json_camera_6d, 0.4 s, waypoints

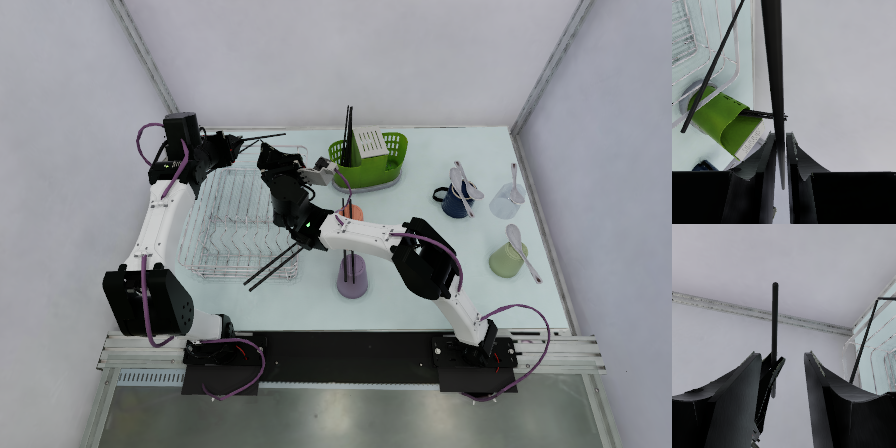R -154 -171 873, -8 -90 44, 24 41 88, 34. L -243 -201 896, 10 -45 89, -15 -89 -43, 6. Camera 960, -2 -50 -86
{"right": {"position": [-0.154, -0.171, 0.873], "rotation": [0.966, -0.176, -0.187, 0.244, 0.407, 0.880], "gripper": 0.034}, "left": {"position": [-0.243, -0.201, 0.896], "rotation": [-0.984, 0.091, 0.152, -0.149, -0.889, -0.434], "gripper": 0.006}}

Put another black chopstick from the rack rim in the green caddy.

{"right": {"position": [-0.155, -0.215, 0.889], "rotation": [0.983, -0.085, -0.165, 0.185, 0.391, 0.902], "gripper": 0.034}, "left": {"position": [-0.243, -0.198, 0.900], "rotation": [-0.984, 0.094, 0.151, -0.149, -0.896, -0.418], "gripper": 0.000}}
